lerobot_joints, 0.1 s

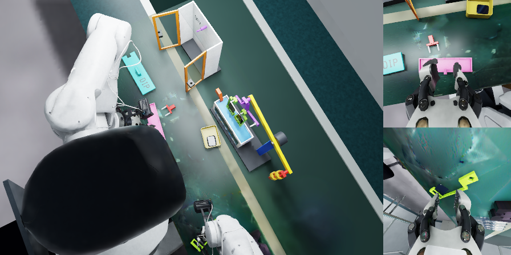R joints 27 -61 -72 -125 2 7 34, 172 -232 42, -21 -4 -98, 93 -31 -19, 37. L joints 8 -41 84 -134 -42 40 86, 169 270 75, 72 -12 -69, -15 -99 1, 34. Camera 187 -75 1213, 10 21 -97, 90 -45 0
{"right_j1.pos": 27.2, "right_j2.pos": -61.0, "right_j3.pos": -72.3, "right_j4.pos": -125.1, "right_j5.pos": 2.2, "right_j6.pos": 7.1, "right_j7.pos": 34.4, "right_grip.pos": 31, "left_j1.pos": 8.3, "left_j2.pos": -41.2, "left_j3.pos": 84.2, "left_j4.pos": -133.8, "left_j5.pos": -42.2, "left_j6.pos": 39.9, "left_j7.pos": 86.0, "left_grip.pos": 29}

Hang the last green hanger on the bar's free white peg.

{"right_j1.pos": 26.4, "right_j2.pos": -61.3, "right_j3.pos": -70.2, "right_j4.pos": -123.2, "right_j5.pos": 6.4, "right_j6.pos": 8.1, "right_j7.pos": 36.3, "right_grip.pos": 30, "left_j1.pos": 13.6, "left_j2.pos": -40.2, "left_j3.pos": 83.7, "left_j4.pos": -131.7, "left_j5.pos": -40.8, "left_j6.pos": 39.8, "left_j7.pos": 87.5, "left_grip.pos": 30}
